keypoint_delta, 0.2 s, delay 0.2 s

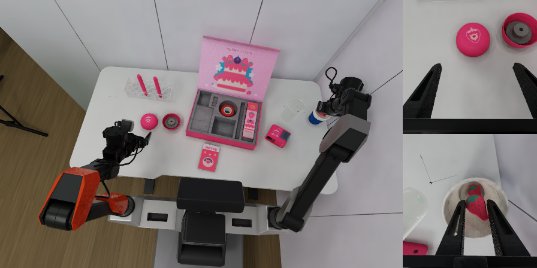R 565 828 454, 15 94 31, 95 -5 -31, 27. L -252 817 348, 17 55 82, 98 0 -21, 94. Camera 907, 2 92 39, 100 -2 0

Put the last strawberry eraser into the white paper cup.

R503514507508502492487503499 L500500500504500499496501500
